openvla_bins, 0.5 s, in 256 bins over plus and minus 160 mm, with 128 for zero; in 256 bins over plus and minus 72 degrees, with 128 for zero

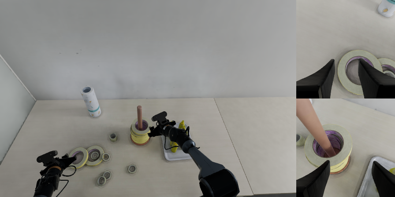R 47 156 901, -38 -3 92, 87 -35 34, 69. L -450 314 833, -27 -11 96, 90 -38 21, 38. Camera 963, 2 -66 -75

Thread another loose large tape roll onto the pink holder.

206 175 77 129 146 147 255 129 148 154 121 133 124 93
